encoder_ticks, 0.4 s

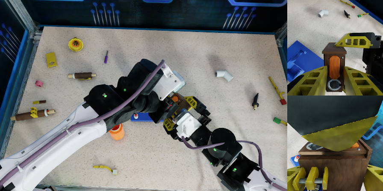R joints 44 68 24 34 8 -29, 288 -64 194, 80 57 -18, 58 -65 50, 76. L joints -44 92 85 -38 15 -1, 292 -36 239, 30 -64 -70, -79 -58 19, 23. Camera 34 34 826, 43 1 -90, 4 -100 1
2549,2819,2320,2433,2143,1717,76,1549,3097,3011,1615,2217,2036,23

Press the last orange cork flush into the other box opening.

2549,2821,2320,2435,2142,1718,35,1551,3242,3323,1281,2204,1967,22
